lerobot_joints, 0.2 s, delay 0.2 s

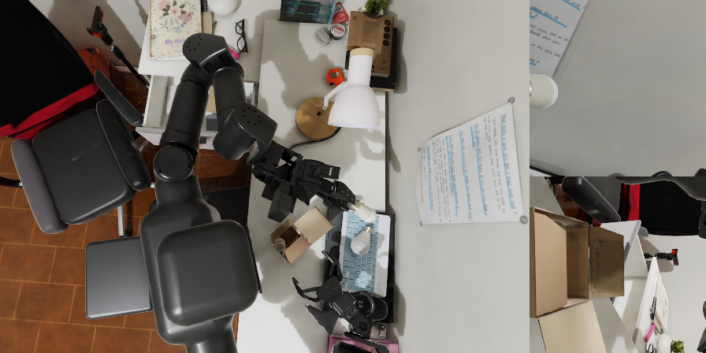R joints -90 -72 117 -123 -61 -12 56, 259 -81 88, -39 87 -31, 91 40 -2, 104. L joints 109 114 132 -162 56 59 9, 378 45 264, 73 -65 -19, -46 -27 -85, 24. Camera 173 37 916, 5 18 -98, 96 -26 0
{"right_j1.pos": -89.6, "right_j2.pos": -71.8, "right_j3.pos": 117.1, "right_j4.pos": -122.8, "right_j5.pos": -60.7, "right_j6.pos": -12.5, "right_j7.pos": 55.6, "right_grip.pos": 100, "left_j1.pos": 109.1, "left_j2.pos": 113.7, "left_j3.pos": 132.0, "left_j4.pos": -161.8, "left_j5.pos": 55.7, "left_j6.pos": 59.5, "left_j7.pos": 8.9, "left_grip.pos": 23}

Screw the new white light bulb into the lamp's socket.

{"right_j1.pos": -98.2, "right_j2.pos": -81.2, "right_j3.pos": 111.3, "right_j4.pos": -124.9, "right_j5.pos": -75.6, "right_j6.pos": -7.8, "right_j7.pos": 60.9, "right_grip.pos": 70, "left_j1.pos": 115.0, "left_j2.pos": 105.1, "left_j3.pos": 124.0, "left_j4.pos": -159.4, "left_j5.pos": 40.4, "left_j6.pos": 33.7, "left_j7.pos": 1.4, "left_grip.pos": 0}
